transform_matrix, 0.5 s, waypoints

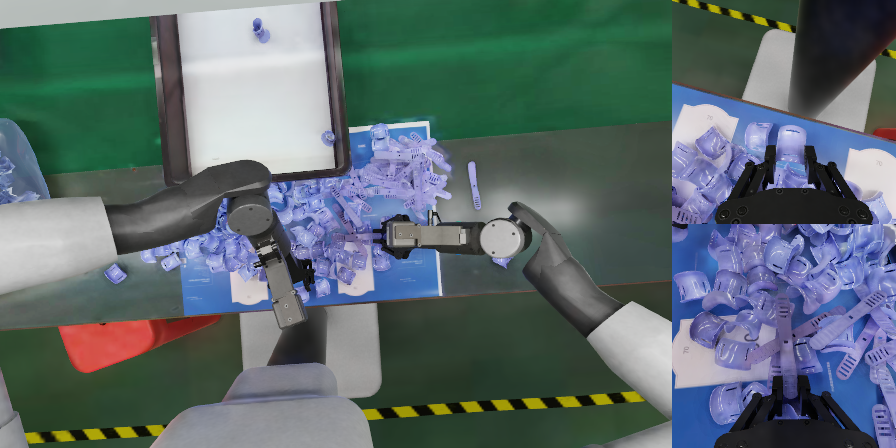R 274 -199 38, 5 71 -70, 100 -7 0, 14. L 184 -28 84, -62 -16 -77, -25 97 1, 27. Camera 305 -104 774, 0 -1 -100, -8 -100 1
right matrix: 0.053 0.997 0.051 0.274 0.703 -0.073 0.708 -0.199 0.709 -0.001 -0.705 0.038; gripper: 0.014
left matrix: -0.741 -0.250 -0.623 0.184 -0.195 0.968 -0.157 -0.028 0.643 0.005 -0.766 0.084; gripper: 0.027

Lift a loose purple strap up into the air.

right matrix: 0.048 0.997 0.055 0.273 0.701 -0.073 0.710 -0.189 0.712 0.004 -0.702 0.076; gripper: 0.007
left matrix: -0.742 -0.259 -0.619 0.184 -0.198 0.966 -0.168 -0.027 0.641 -0.002 -0.767 0.086; gripper: 0.021
